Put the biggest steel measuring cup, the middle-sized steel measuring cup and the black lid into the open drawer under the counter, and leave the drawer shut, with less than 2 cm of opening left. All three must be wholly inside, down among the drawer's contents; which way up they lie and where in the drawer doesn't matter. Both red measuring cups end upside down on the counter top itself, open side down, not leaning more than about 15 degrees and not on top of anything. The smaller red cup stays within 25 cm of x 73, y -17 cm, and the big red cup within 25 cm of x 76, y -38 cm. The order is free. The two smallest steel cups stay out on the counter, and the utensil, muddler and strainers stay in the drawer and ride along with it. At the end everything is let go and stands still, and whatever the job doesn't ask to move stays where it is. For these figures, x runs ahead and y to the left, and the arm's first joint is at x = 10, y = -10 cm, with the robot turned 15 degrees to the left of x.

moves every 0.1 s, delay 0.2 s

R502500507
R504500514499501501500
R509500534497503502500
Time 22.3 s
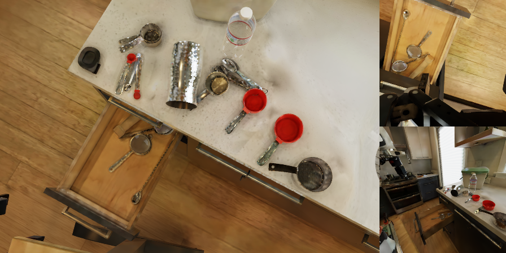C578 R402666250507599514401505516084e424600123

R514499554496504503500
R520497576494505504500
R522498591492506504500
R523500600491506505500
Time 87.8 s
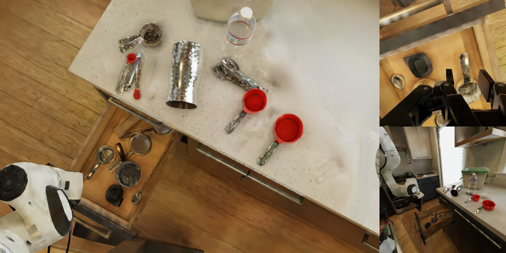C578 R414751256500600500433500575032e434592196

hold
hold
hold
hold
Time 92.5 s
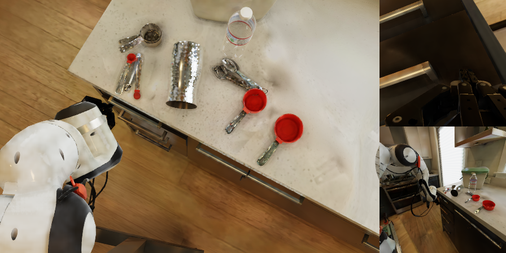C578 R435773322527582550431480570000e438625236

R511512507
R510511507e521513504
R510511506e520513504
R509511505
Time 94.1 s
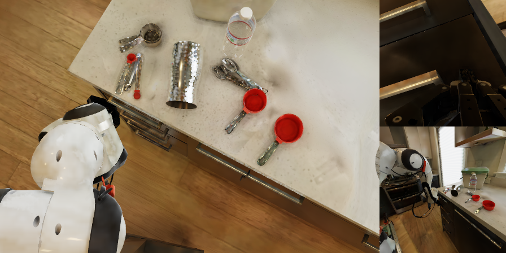C578 R438777323527583549430481569001e447629237

R490457463501498499519e503454469
R495439446499493495510e501436453
R503427432496489492500
R521420425493482486500
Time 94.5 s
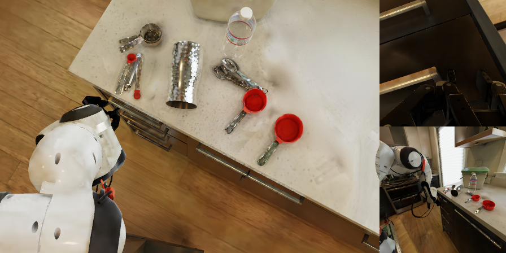C578 R436773321526582551429481567029e448625234

R533416422491476482500
R537415422489473480500
R540416423488471480500
R540423427488470479500
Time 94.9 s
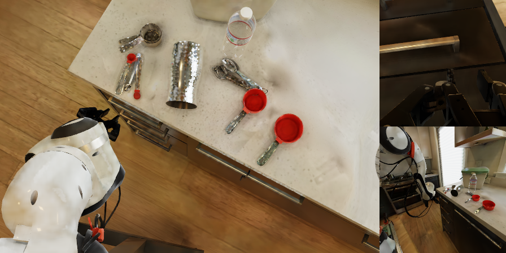C578 R442754309528581552416495553030e448608220

R537431431487469479500
R535444439486467478500
R532456446485466477500
R530466453484465477500
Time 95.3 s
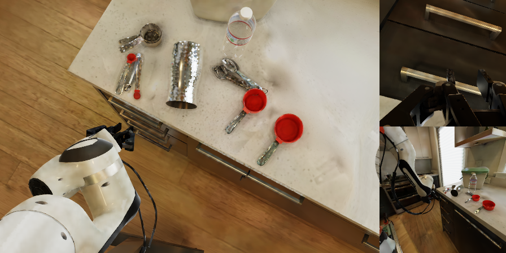C578 R456733295530580551405521523030e443594199

R528473458484464477500
R527476462483463478500
R527477464483462478500
R527477465483462477500
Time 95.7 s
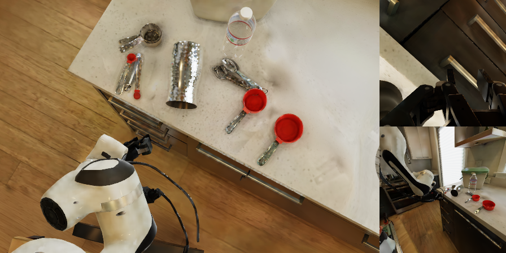C578 R470723286534579550414548483030e440589187

R527476465484462477500
R526476466484462478500
R526476468484462478500
R529474473484463478500
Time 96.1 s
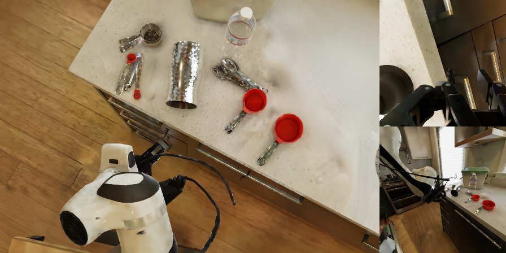C578 R482717279536579550443561445030e440588181

R533473479484463478500
R538472487483463478500
R543472493482463479500
R546473499482463479500
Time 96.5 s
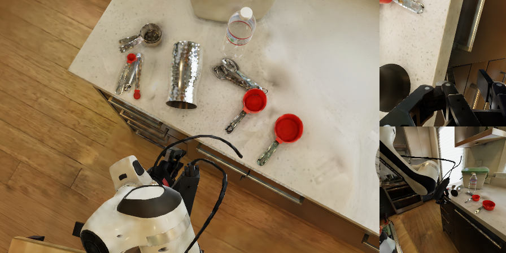C578 R496711273539577550487559420030e439587178

R548475503481463480500
R549479506480463480500
R550481507479463480500
R552484505480465482500
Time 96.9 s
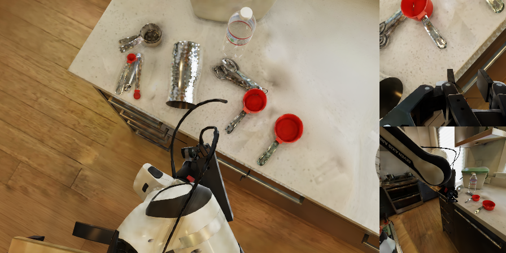C578 R513701272542575551533540414030e443588179

R552486502480466483500
R546492499484473488500
R539496499488478492500
R525502499493486498500
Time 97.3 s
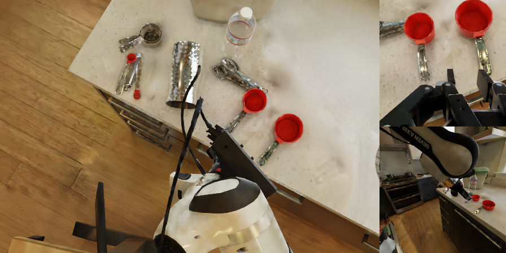C578 R533694273544574551568509427030e451590183

R515506499496491502500
R505507499498495505500
R498506500500497506500
R493504501501498507500
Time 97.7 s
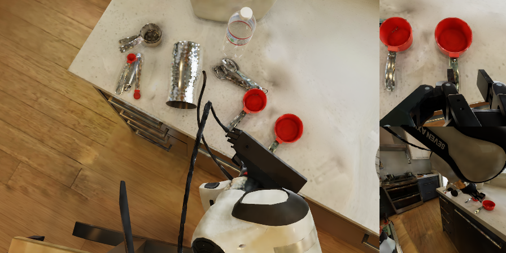C578 R546694271545574550577496437030e460593184

R490502501501499507500
R488501501501499507500e499500503
R486500502501499506500
R485500502501499506500
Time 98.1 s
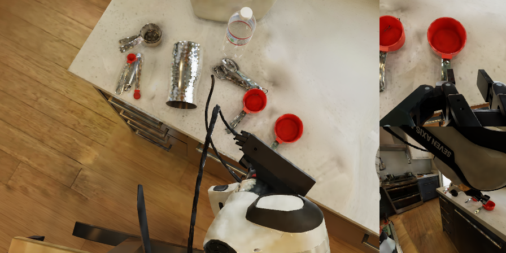C578 R549696270544575550578496438030e463594184

R483501502501500506500
R482501502501500506500
R481500502501500506500
R484500501501500505500
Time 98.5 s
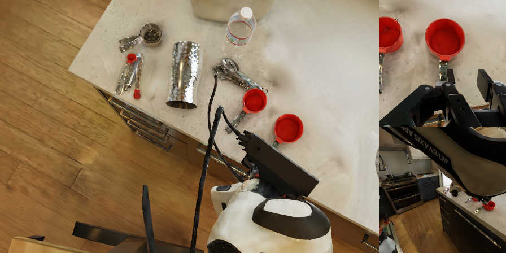C578 R550696271543575550578496438030e464594185

R489499499500500503500
R494499497
R497499496
R499498497
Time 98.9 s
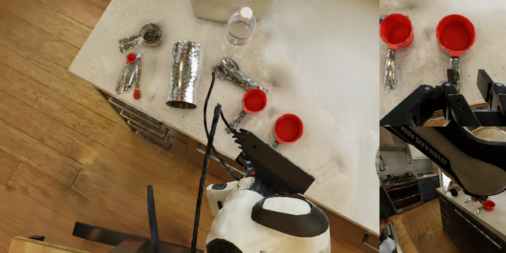C578 R546696272539576551579500439030e463594186

R499498497
R499498498
R499498499
hold
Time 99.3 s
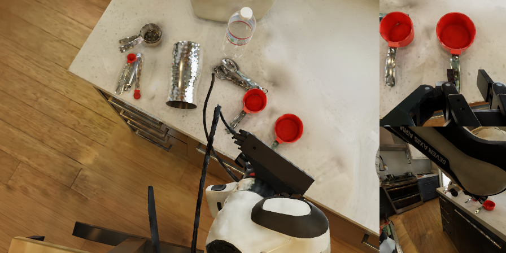C578 R546696271539577551579500439030e463594186

hold
hold
hold
hold
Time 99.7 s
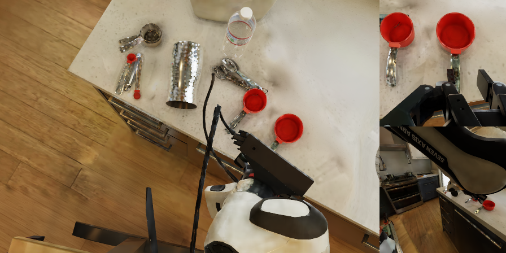C578 R546695271539577551579500438030e462594185

hold
hold
R502500501
R502500501
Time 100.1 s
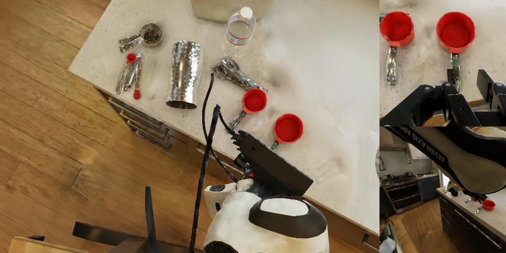C578 R546696271539577551579500439030e462594185

R502500501
R502500501
R502500501
R502500501
R503503503
R503507504
R505515509
R506524513
R508533517
R509537520
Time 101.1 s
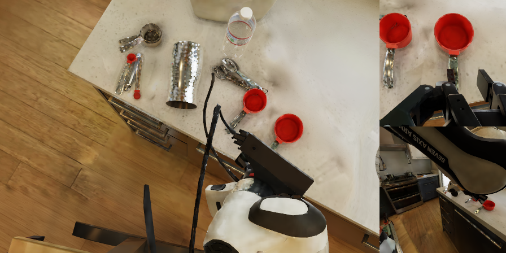C578 R547696271541576550578499438030e463594186

R511535519
R512531517501499502500
R512525514
R511521512
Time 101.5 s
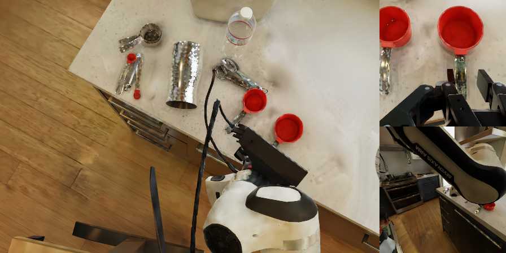C578 R548706275541576550578499437030e468597189

R510516510
R509513509
R508511508
R507509507
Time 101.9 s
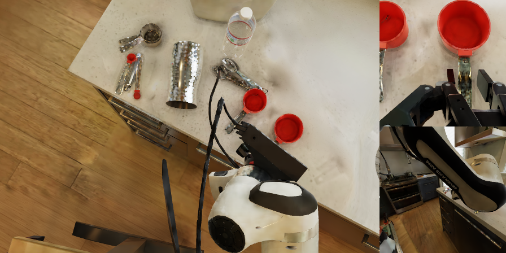C578 R549711278541577550577500437030e472600190

R506508506
R506508506
R505507505
R505507505
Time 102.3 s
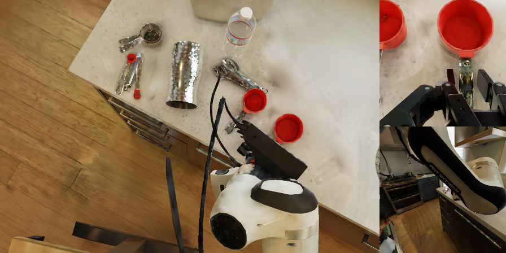C578 R550713279541577550577500437030e474601191

R505506505
R505505504
R505504504
R504504504
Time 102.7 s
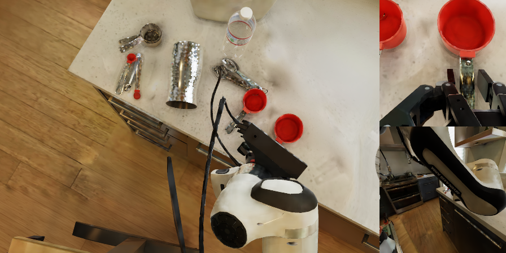C578 R550714279541577550577500437030e475602191

R504504504
R504504504
R504504503
R503503502
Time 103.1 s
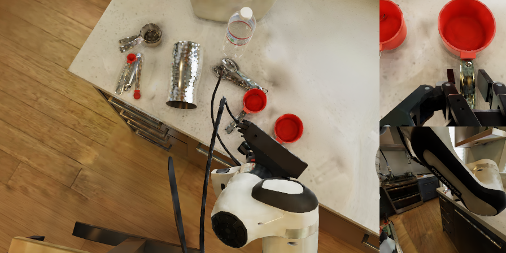C578 R551714280540576550578500437030e475602191

R501502501
hold
R498498501
R498498500
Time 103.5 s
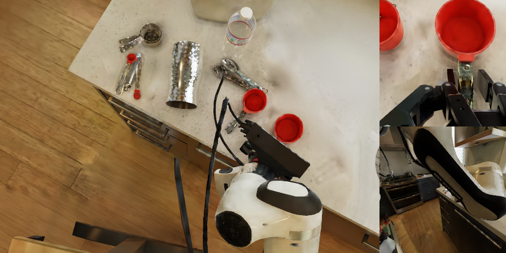C578 R552716280540576551578500438030e477603191

R498498499
R498499499
R498499499
R498499499
R498499499
R498499499
R498499499
R499499499
hold
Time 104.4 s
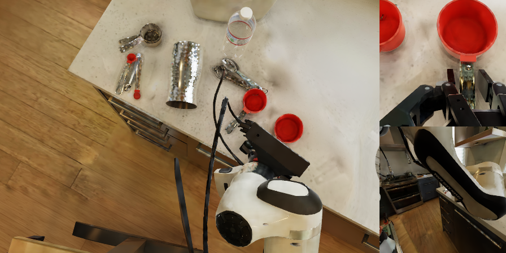C578 R552716280540576551579501438030e477604191

hold
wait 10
R499500500500500500470
R499500499500501500470
R499500499500501500473
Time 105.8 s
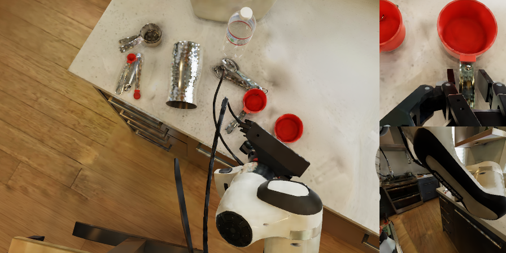C578 R552715280539577551579501438029e477603191

R499500499500501500482
R499500499500501500483
R500500500500501500483
hold
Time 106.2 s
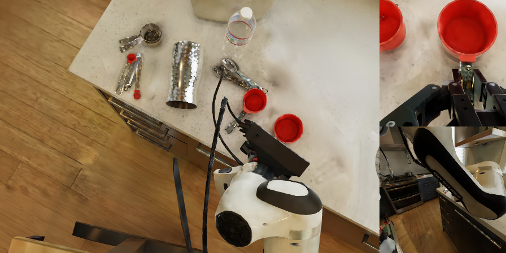C578 R552715280540577551579500438017e477603191

hold
hold
hold
R501497500
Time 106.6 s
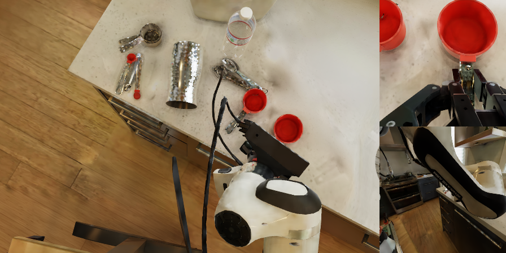C578 R551715280540577550578500438017e477603191

R501494500
R502485500
R503476500
R505466501
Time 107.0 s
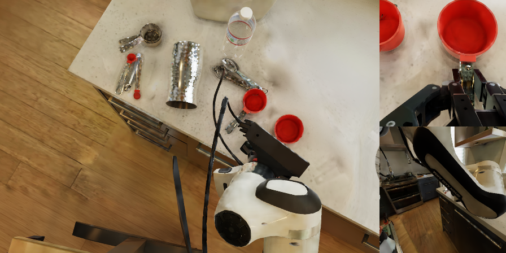C578 R552715280540577550578500437017e476603191

R508460503
R509464504
R509471504
R507483503
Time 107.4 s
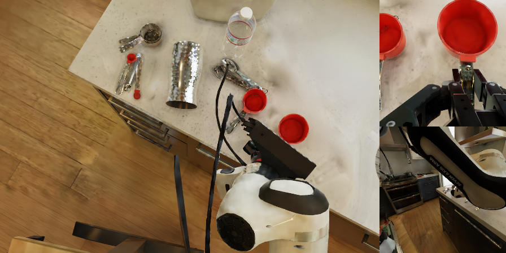C578 R552706279540577550577501436017e471601193

R506492503
R505498503
R504501502
R504502502
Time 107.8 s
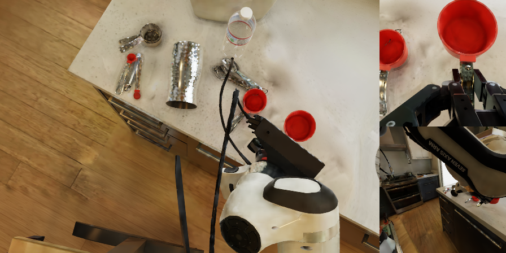C578 R553700279541576551577501436017e469599193

R504502503
R504502503
R504503504
R503504503
